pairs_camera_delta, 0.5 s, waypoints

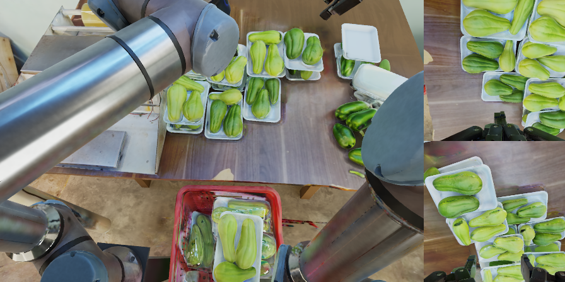R 304 -357 623, -44 22 87, -32 87 -38, 61. L 50 -218 568, 40 28 87, 3 -96 29, 0. Camera 752, -5 -44 -89

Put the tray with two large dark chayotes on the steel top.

R: position x=+130 y=-20 z=+218 rotation rx=-1.5 ry=-11.2 rz=-8.9 grip=-1 | L: position x=+0 y=+0 z=+0 grip=+1
